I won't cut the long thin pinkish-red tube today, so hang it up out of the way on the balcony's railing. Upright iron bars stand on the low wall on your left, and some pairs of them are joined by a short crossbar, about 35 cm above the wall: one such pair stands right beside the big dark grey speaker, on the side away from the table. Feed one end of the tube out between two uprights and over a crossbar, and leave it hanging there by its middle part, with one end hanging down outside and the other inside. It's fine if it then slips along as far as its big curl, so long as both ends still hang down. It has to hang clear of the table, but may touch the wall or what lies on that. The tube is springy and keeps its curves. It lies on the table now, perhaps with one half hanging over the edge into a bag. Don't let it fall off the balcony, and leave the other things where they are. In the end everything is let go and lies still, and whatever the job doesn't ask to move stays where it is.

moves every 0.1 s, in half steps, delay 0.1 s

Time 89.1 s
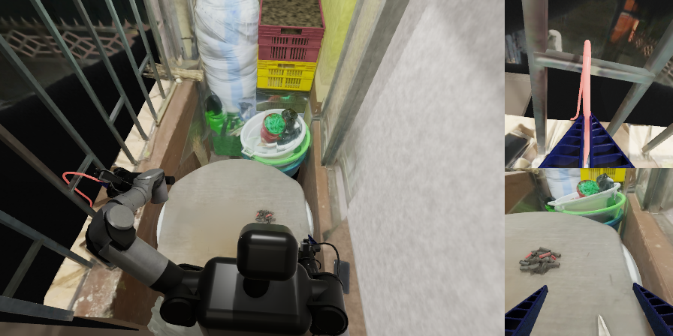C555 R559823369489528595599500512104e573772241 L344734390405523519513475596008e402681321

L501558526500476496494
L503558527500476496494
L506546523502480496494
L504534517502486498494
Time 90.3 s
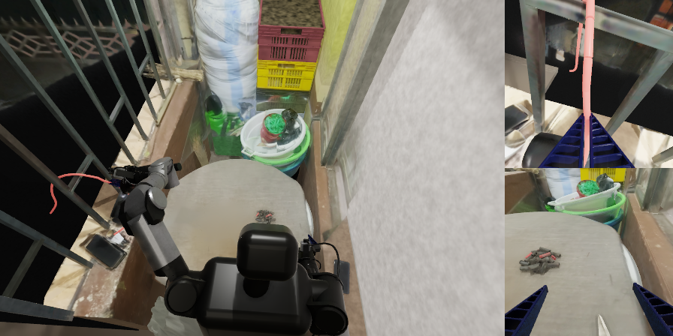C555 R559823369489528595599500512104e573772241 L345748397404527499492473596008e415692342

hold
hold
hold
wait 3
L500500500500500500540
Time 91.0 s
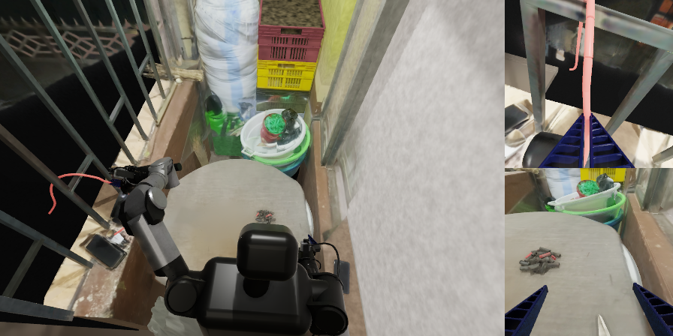C555 R559823369489528595599500512104e573772241 L345748397404527499492473596008e415692342

L500500500500500500540
L500500500500500500531
L498500500500500502513
L498500502
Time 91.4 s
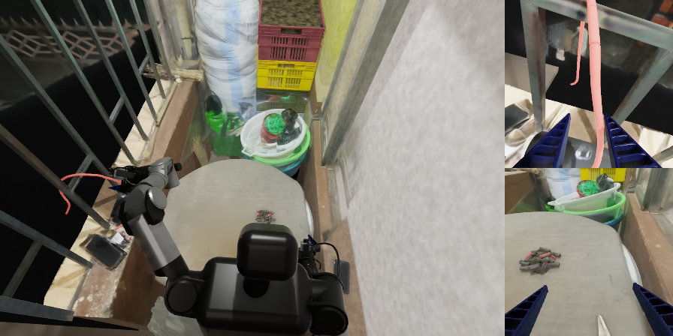C555 R559823369489528595599500512104e573772241 L345749397404527499491473596044e415692342

L500498502
hold
hold
L516492500
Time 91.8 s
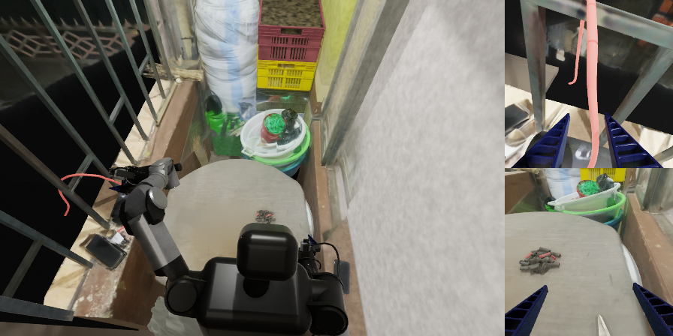C555 R559823369489528595599500512104e573772241 L345749397404527499492474596044e416692342

L536484502
L560480503500502498533
L572478500500502498533
L579478499500500500522
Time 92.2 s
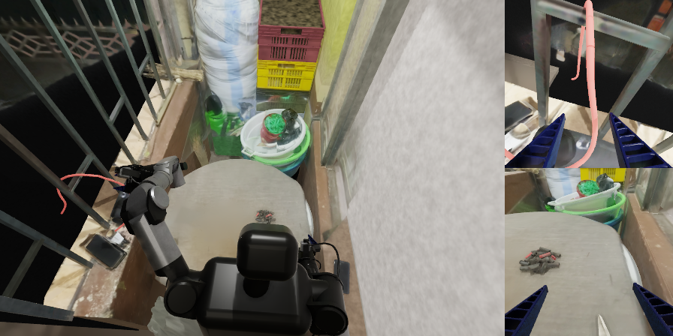C555 R559823369489528595599500512104e573772241 L353745397404527499492474596063e418689342

L581480499500500500506
L581480497
L579480495
L565486495
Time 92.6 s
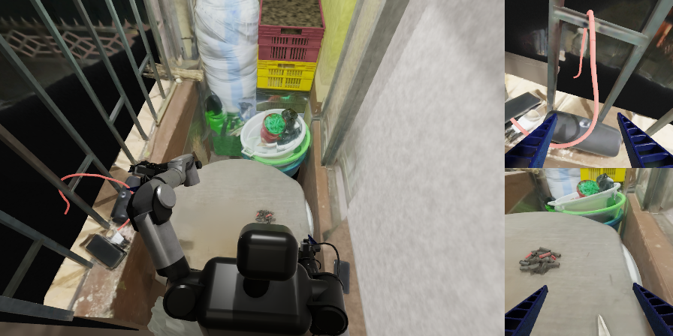C555 R559823369489528595599500512104e573772241 L371740395404526499491473596075e425685343

L553490498
L528496497
L510500499
hold
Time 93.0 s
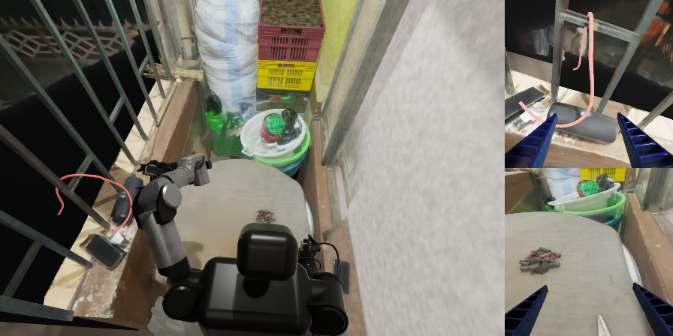C555 R559823369489528595599500512104e573772241 L378739395404527499492473596075e428684343

hold
hold
hold
hold
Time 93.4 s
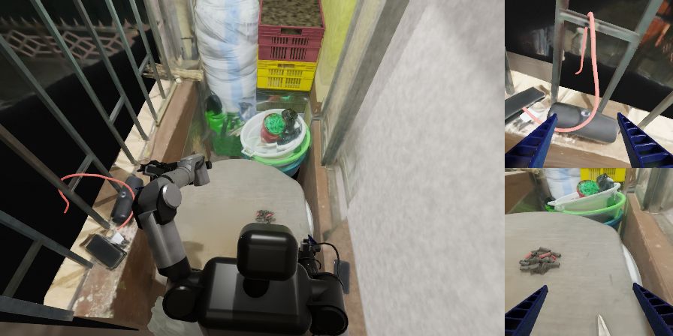C555 R559823369489528595599500512104e573772241 L378739395404527499492473596075e428684343

hold
hold
hold
hold
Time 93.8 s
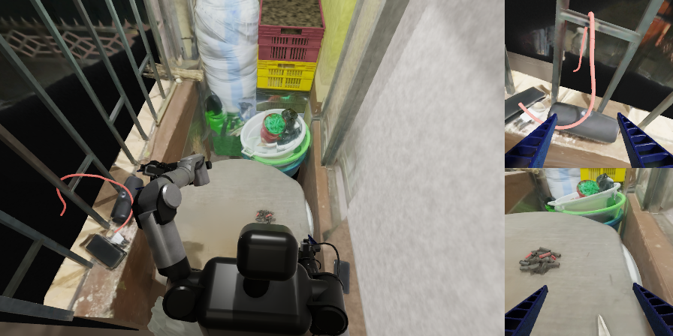C555 R559823369489528595599500512104e573772241 L378739395404527499492473596075e428684343

hold
hold
hold
hold
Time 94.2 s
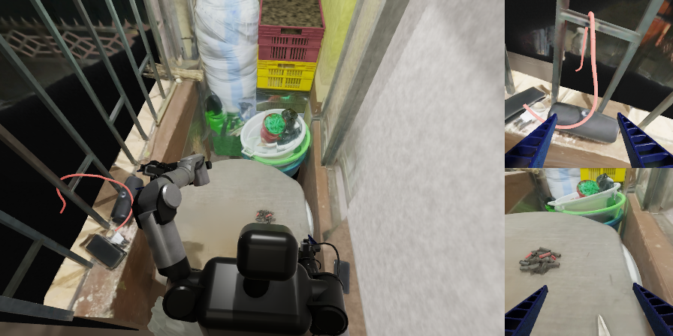C555 R559823369489528595599500512104e573772241 L378739395404527499492473596075e428684343

hold
hold
hold
hold
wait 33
done
